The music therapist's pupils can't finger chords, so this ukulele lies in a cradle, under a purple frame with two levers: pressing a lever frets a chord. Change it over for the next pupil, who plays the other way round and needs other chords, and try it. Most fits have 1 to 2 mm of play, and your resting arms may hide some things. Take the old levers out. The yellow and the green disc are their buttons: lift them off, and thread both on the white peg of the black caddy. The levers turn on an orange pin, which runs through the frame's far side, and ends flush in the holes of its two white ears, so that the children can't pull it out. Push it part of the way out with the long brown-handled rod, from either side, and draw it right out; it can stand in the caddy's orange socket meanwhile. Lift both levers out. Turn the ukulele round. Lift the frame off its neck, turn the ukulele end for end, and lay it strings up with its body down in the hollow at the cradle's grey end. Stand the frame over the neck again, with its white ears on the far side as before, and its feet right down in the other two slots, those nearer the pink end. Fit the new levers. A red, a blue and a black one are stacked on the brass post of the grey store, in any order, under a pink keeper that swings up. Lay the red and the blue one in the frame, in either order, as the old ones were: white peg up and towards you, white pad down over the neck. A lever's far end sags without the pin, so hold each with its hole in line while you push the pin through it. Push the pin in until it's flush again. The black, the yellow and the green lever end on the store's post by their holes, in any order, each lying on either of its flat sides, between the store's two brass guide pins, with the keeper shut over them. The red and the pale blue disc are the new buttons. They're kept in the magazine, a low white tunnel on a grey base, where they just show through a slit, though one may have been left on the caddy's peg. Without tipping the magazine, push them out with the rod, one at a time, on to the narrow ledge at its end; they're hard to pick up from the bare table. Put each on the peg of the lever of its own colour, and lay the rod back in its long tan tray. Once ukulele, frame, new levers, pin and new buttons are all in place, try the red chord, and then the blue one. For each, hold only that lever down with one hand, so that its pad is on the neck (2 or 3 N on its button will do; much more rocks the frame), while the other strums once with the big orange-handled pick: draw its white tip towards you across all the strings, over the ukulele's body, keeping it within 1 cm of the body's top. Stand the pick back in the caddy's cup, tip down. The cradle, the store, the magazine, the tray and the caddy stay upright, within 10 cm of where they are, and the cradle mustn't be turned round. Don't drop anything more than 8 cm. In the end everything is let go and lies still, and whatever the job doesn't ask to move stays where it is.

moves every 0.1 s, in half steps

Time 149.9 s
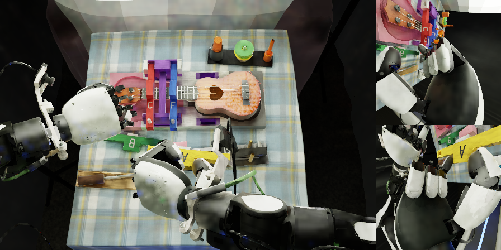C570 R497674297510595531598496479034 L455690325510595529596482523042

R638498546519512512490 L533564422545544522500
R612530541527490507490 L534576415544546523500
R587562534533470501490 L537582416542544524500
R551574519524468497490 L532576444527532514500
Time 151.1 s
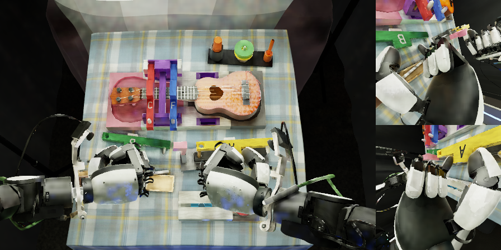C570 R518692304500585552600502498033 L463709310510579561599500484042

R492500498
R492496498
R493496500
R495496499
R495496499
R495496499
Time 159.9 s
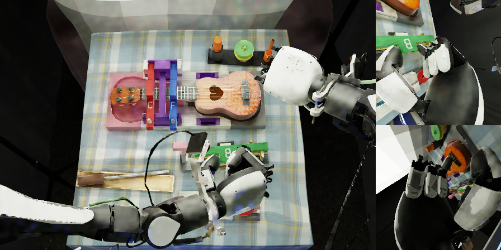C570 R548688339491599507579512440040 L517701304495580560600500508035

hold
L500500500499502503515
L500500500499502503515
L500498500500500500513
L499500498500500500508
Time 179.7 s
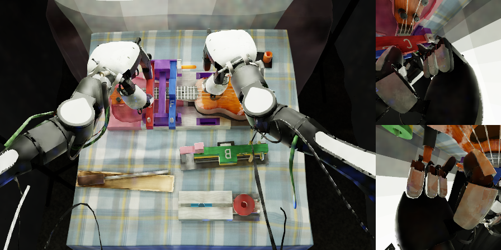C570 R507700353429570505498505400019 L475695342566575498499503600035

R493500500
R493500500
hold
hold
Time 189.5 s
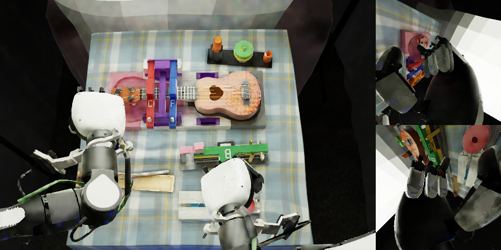C570 R521700282495600499521500402059 L453694314502599514490486599034

R526528489502504487500 L456558398477498509500
R528508509504508491500 L448554408476498503500
R528498516505508493500 L457548439483500503500
R529494518505508493500 L470546464490500503500
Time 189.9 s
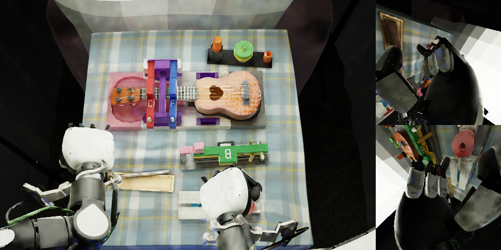C570 R521703280497600497522498403059 L446703300501600502489498599034

R529494518505508493500 L486530485
R529494518507508491500 L494518490
R521498513506506494500 L498506497
R514498508502504496500
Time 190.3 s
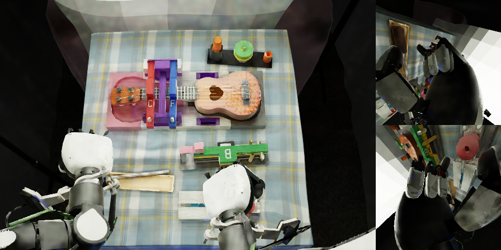C570 R523702282498600500520500402059 L445706298500600501489499599034

R508500502
R505500501
hold
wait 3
R504516502 L502514496
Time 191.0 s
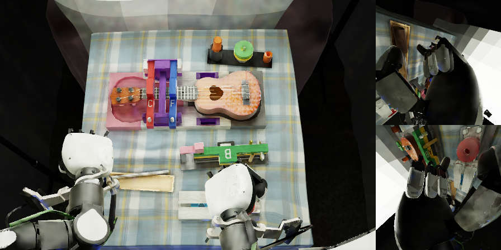C570 R524703282499600500519500402059 L445706298500600501489499599034

R509530504502502499500 L505528493500502500500
R508538502 L505536493
R504538500 L503536494
R497526499 L501524497
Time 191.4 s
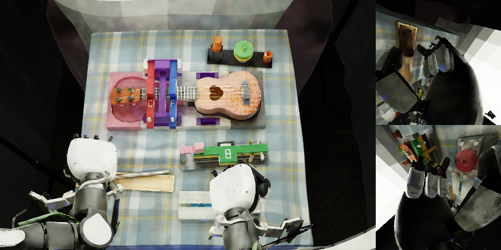C570 R526708284501600501517501402059 L446712297500600500491500600034

R495516496 L500514500
R495506499500500500460 L500506500500500500468
R496504498498500501460 L498502501500500500468
R496502498498500501460 L500502500500500500478
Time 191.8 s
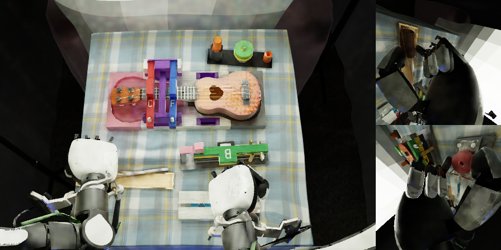C570 R526710284501600501518501402041 L446713298500600501491499600023

R498502497500500500463 L499502498498500501481
R498502497500500500463 L499502498498500501481
R496502498498498501463 L499502498499498498481
hold
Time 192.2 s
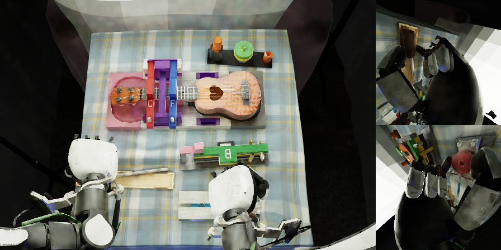C570 R526710284501600502517501402041 L446713298500600501491499600023

hold
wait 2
R503500498 L499500498
R506500499 L499498498
R508500498 L499496498
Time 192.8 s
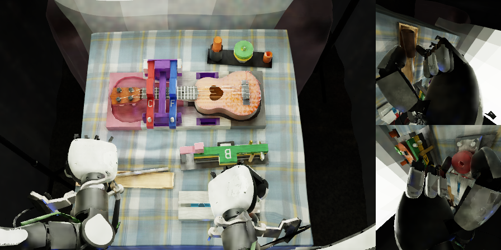C570 R526710284500600501518501402041 L446713298500600501491499600023

R509500499 L499496498
R509500499 L501496497
R509500499
R507500500
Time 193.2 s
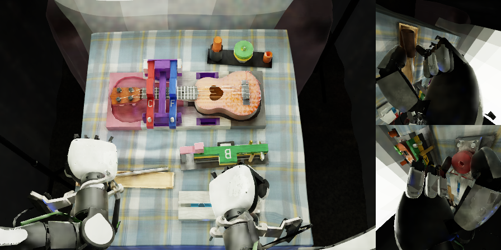C570 R526710284499600501519501402041 L446713298500600501490499600022

R507500500
R506500499
R504500500
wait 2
L503500501500502500485
L504500502501502502487
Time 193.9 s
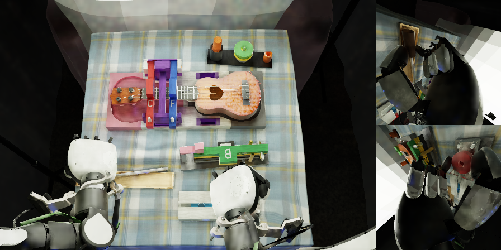C570 R526710284500600501519501402041 L445713297500600500490500599017

L502500503500502500487
R503482501 L501482502500500500487
R505464501 L498468501
R490436518500498504490 L497470488497502499490
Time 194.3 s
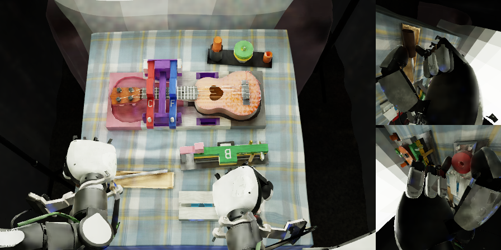C570 R528707282501600498518497402041 L445711296500600498490502600016

R470414536501496506490 L494476482495504499490
R451392552500494512490 L492488475490506499490
R444380558499492514490 L492494475490506499490
R437392562499494514490 L491496473491504501490
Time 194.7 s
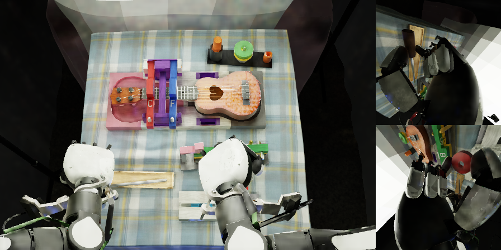C570 R520688290497600494523495403041 L445709291501600491494509599016

R435410563501496513490 L491496473489504502490
R427446569502490508490 L493498472489506502490
R413472569503484505490 L491498473488506500490
R399498580504474500490 L491498473488506500490
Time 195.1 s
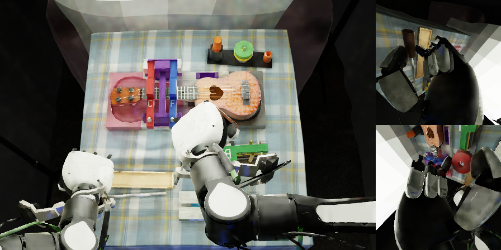C570 R507679303495600493530495405041 L444709285501599483498517598016

R388512589507466496490 L491500473491504501490
R381520593510462497490 L500502484
R381524590508462498490 L508506493
R393522582508466498490 L513504499
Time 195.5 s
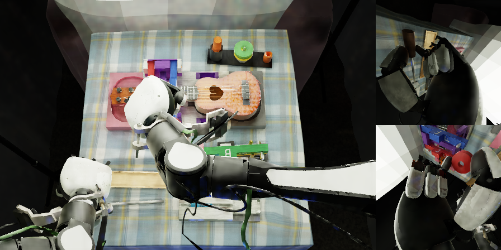C570 R487683319499600497552498415041 L444710282500598480498520598016

R403520576508470498490 L514502501
R440516544504482500490 L514502501
R471512517501494502490 L513500502
R490508503 L514500504
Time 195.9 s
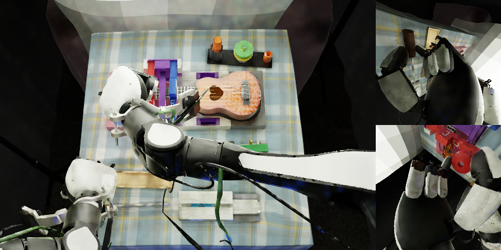C570 R478687326500600499561499421041 L446710281500598479499521598016

R495506503 L514498504
R498506504 L509500504
R498506504 L505500504
R495502503
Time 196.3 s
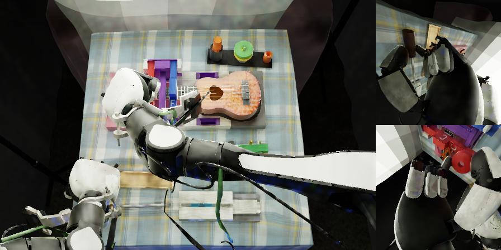C570 R478689326500600499560499420041 L447710281500598479499521598016

R495498503
R495494503 L499498503
R495494503
R495494503
R495494503
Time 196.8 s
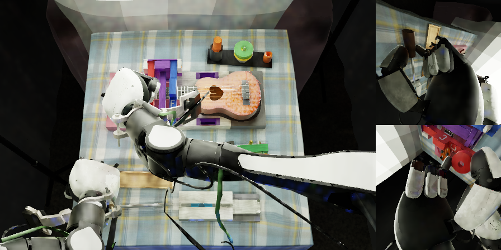C570 R478689326501600499561499420041 L447710281500598479499521598016

R497494502
R497496502
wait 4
R501504502503500501490 L501500502499502498490
R499508503 L504498502
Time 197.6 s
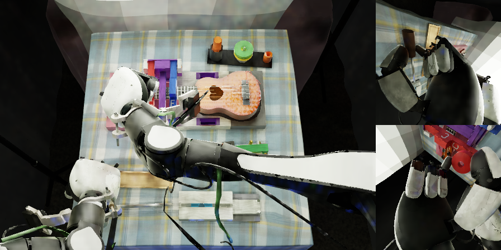C570 R477688327500600501561501421041 L448710281500598479500521598016

R500510500 L504498502498504497490
R501516497 L504498502500504496490
R499514498
R500514500 L499498503501504497490
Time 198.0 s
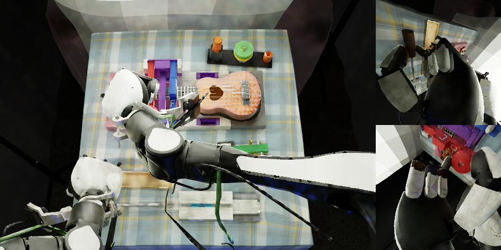C570 R477691327500600501561501421041 L449710282502598479503521598016

R499514498 L503500501
R500514500 L501500502498504497490
R500516500
R500514500
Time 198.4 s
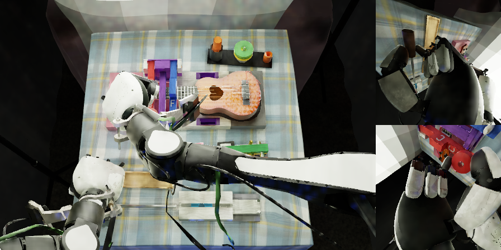C570 R477693327500600501561501421041 L450710282503598478506522597016

R502510499
R503506501
hold
hold
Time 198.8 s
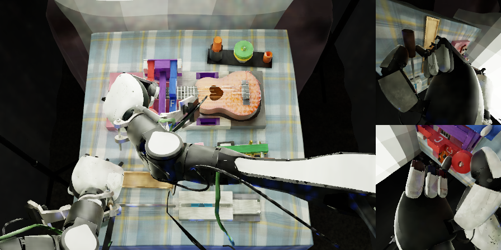C570 R477694327500600501561501421041 L449710283503598478506521598016

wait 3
R500502500 L504500500
R500504500 L509500499
R500504500502500499517 L511500498503500501490
R500502500502500499517 L513500499
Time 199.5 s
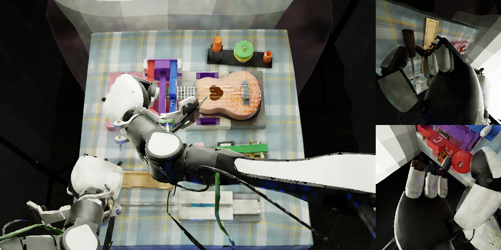C570 R477695327500600501561501421042 L449710283503598479504520598016

R500498500500500500515 L515502498
R502498499500500500510 L517502497
R499492498500500500507 L517500497
R499488498500500500506 L517500497
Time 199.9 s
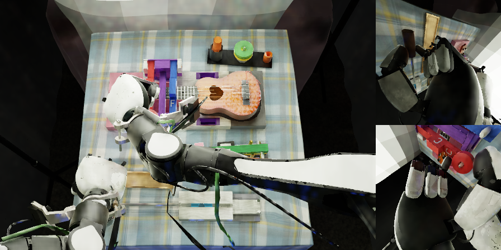C570 R477695327500600501561501421048 L451710283503598480504520598016

R500456493499498505513 L524500497
R500424488498496508513 L533502497
R515400463498500513513 L541502499
R537396444497504515509 L545502497
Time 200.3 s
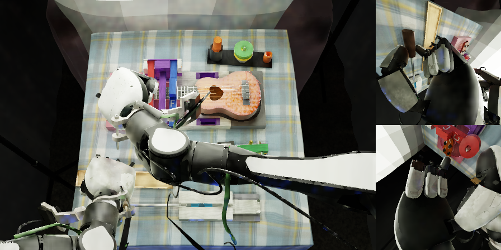C570 R478681322495600499562503421056 L456710282502598480504520598016

R572432416496514505507 L543500498
R595466405494524494506 L543500498
R607494398493530488505 L543500498
R607504398493530488505 L543502498
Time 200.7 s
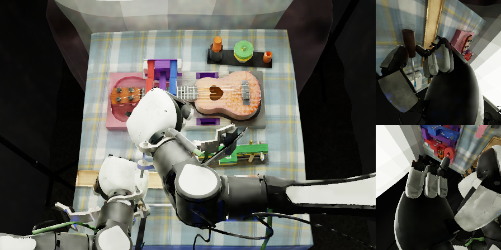C570 R494675305496600496548498412058 L462710282502598480504520598016

R605526406497528490500 L543502498
R605548415499528491500 L542500496
R602576424500526493500 L542500496
R597590432504526495500 L543500498
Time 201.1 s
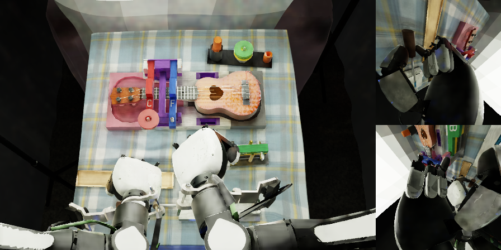C570 R510682292498600497532498405059 L468710282503598480504520598016

R587590442504522495500 L541502499
R581586448503520494500 L543500498
R552568467502512496500 L542500496
R528556481500506496500 L542500496
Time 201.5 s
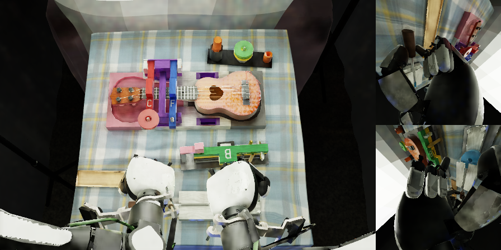C570 R525700282500600500518500402059 L475710282503598480504520598016

R509528495 L536500498
R503510501 L527500498
L515500498
L508500498
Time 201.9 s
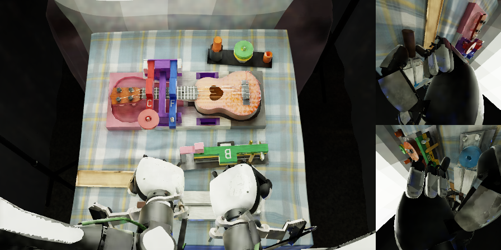C570 R526703282501600500517500402059 L478710282503598480505520598016

hold
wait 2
R492518498
R486534496
R490542494
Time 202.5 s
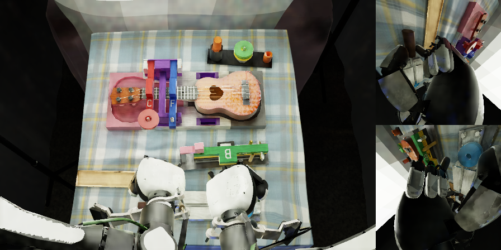C570 R524706282500600501517501402059 L479710282503598479505520598016

R495542496
R500526500
R500514500
R499506498501498502460
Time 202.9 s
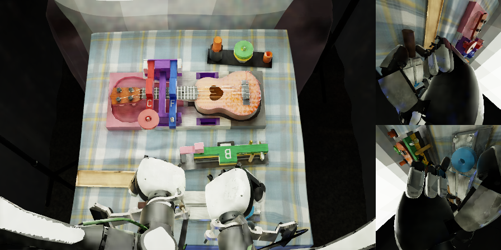C570 R524710282500600501517501401055 L479710282503598480505520598016

R499504498501498502460
R501502497500498500460
R501502497497500499462
R501502497497500499462
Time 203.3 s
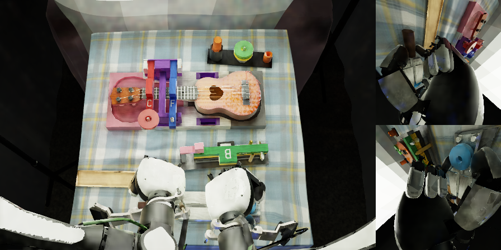C570 R524710283500600502517502402042 L479710282503598480505520598016

R501502497497500499462
hold
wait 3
R502484499 L473500502
R505466501 L445500502
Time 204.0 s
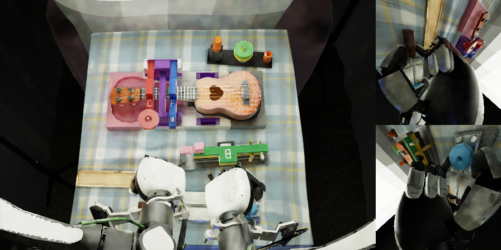C570 R524710282500600499517499402042 L478710282504598480507520598016

R495440524502496503490 L423500503
R487422549509496507490 L410500502
R475406580511496507490 L410498502
R469398590509494507490 L411498503
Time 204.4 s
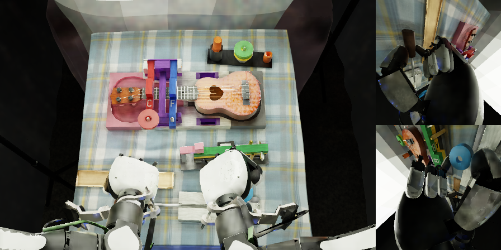C570 R520696289498600499523499403041 L465710283504598480507520598016

R452412593506492503490 L410498502
R447430591506494499490 L410498502
R432456589502494496490 L417494509503498505490
R412470587501490495490 L423492519506498506490
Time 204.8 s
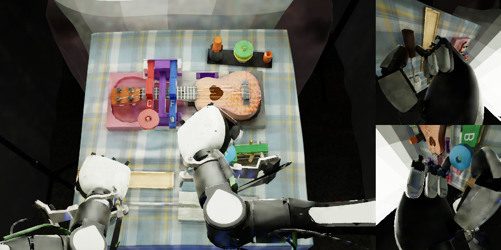C570 R511685305501600500528499404041 L452710284504598481506518598016

R396488591502488496490 L448490538515500505490
R385502593504486500490 L465490551520500507490
R396512580504488500490 L480496549518500508490
R409516570504490500490 L489502541515500505490
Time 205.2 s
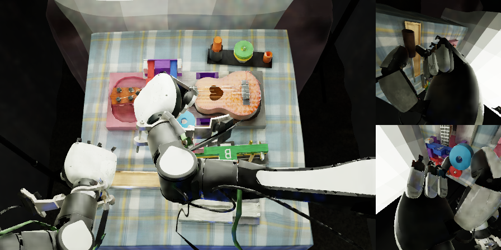C570 R492685321501600501537501407041 L446708293500600493507507600016

R448514542503494498490 L500508535514502504490
R479512519 L501510534514502504490
R496508505 L499510519508500502490
R502508503 L499508505
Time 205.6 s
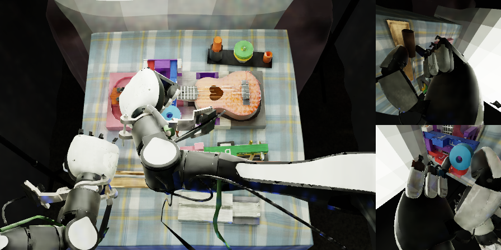C570 R486688324502600501539500408041 L446709298499600501508499600016

R504508507 L499504498
R504508507
R503504505
R500498504
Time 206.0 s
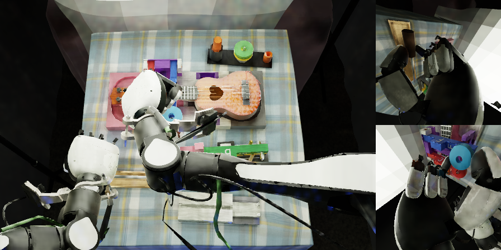C570 R487690324502600501539500408041 L446709298499600501507499600016

R500496504
R501496506
R503494505
R503496505
R502496503
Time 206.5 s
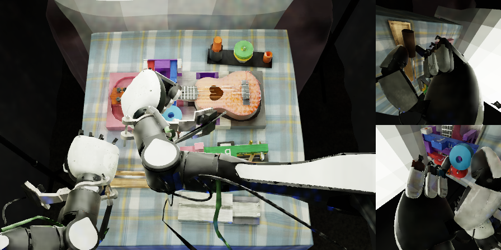C570 R487690325502600502539501408041 L446709298499600501507499600016

hold
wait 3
R500504500501502502490 L500504500
R498510501503502505490 L499508503
R498514501 L501510502
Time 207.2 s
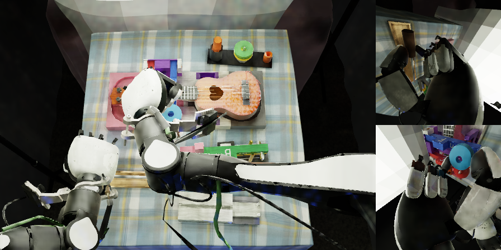C570 R487690325500600504537503407041 L446710298498600501507499600016

R501516497 L501510502497502499490
R501514497 L502510499
R500512500 L500508500
R500514500 L500508500
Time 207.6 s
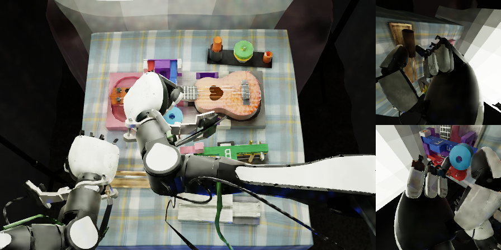C570 R487693325500600504537504407041 L445711298499600500508500600016

R499514498 L502508499
R499514498 L502508499
R497514499 L502508499
R497510499 L500504500
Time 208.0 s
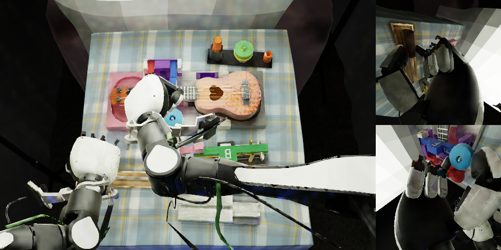C570 R487695325500600504537504407041 L446713298499600500508500600016

R499504498
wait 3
R498502501 L500502500
R498504501 L500504500
R500502500500500500518 L500502500500500500518
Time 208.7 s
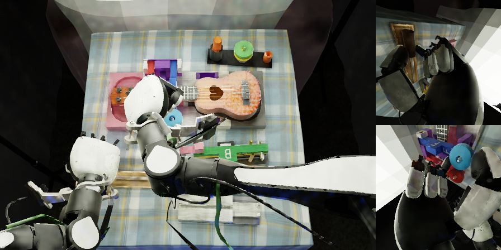C570 R487696325500600504537504407041 L446713298499600500508500600016

R500502500499500498518 L502500499500500500518
R500500500500500500515 L502500499500500500515
R499498498498500501510 L502500499500500500509
R499492498500500500507 L502494499500500500506
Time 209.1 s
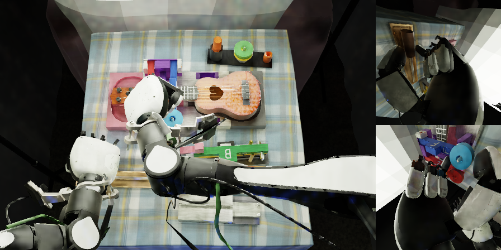C570 R487696325500600503537503407048 L446713299499600501508499600023

R500488500500500500506 L502488499500500500505
R498456501493502509491 L502462499502498496493
R497424502489506516490 L503438498505496493493
R510398524482512532490 L504420507512496486485
